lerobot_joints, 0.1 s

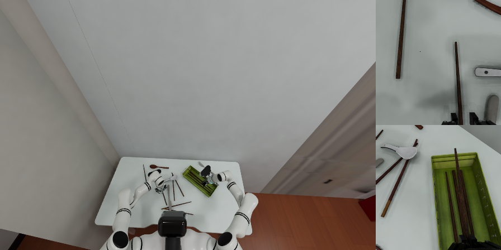R joints 46 82 -127 -61 83 56 -27, 458 -182 85, 26 32 -91, 74 -68 -3, 6. L joints -59 -103 129 55 -52 -74 -70, 415 158 36, 16 6 -98, 40 -92 0, 22. Camera -73 -64 1306, 70 1 -72, 1 -100 0
{"right_j1.pos": 46.0, "right_j2.pos": 82.1, "right_j3.pos": -127.2, "right_j4.pos": -61.2, "right_j5.pos": 82.8, "right_j6.pos": 55.6, "right_j7.pos": -27.0, "right_grip.pos": 10, "left_j1.pos": -59.0, "left_j2.pos": -102.6, "left_j3.pos": 129.1, "left_j4.pos": 55.1, "left_j5.pos": -51.8, "left_j6.pos": -73.8, "left_j7.pos": -69.6, "left_grip.pos": 35}

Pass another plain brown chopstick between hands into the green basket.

{"right_j1.pos": 46.3, "right_j2.pos": 83.3, "right_j3.pos": -127.7, "right_j4.pos": -58.7, "right_j5.pos": 82.6, "right_j6.pos": 55.2, "right_j7.pos": -29.5, "right_grip.pos": 0, "left_j1.pos": -59.0, "left_j2.pos": -102.6, "left_j3.pos": 129.0, "left_j4.pos": 55.1, "left_j5.pos": -51.8, "left_j6.pos": -73.8, "left_j7.pos": -69.6, "left_grip.pos": 35}
